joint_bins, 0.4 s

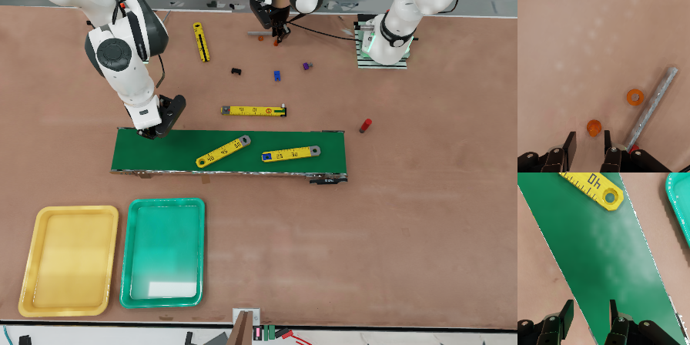R joints 56 1 -27 -135 -1 136 -34, 435 -277 162, 0 0 -100, 90 -43 0, 43. L joints -85 9 -8 -149 5 157 -38, -35 94 43, 1 1 -100, -87 -50 -1, 34. Camera 865 19 1036, -32 1 -95, -1 100 1

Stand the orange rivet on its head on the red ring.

128 128 128 128 128 128 128 123 128 132 129 128 130 131 126 99
